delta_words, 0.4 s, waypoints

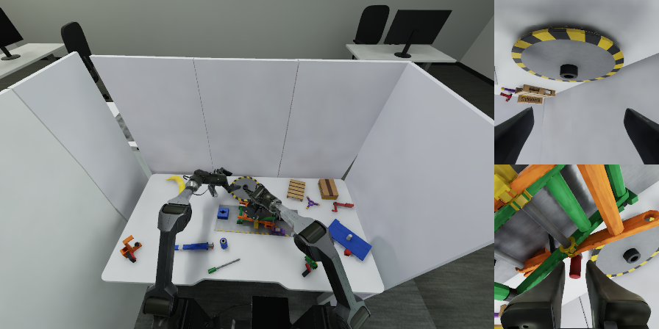R 54 866 547, 2 91 42, -79 -25 56, 22. L -73 847 672, 74 57 37, -46 3 89, 99. Camera 944, 0 73 68, 100 0 0

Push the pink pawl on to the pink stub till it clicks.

R up 38 near 15 tipaway 0 close 1 L tipaway 0 open 1
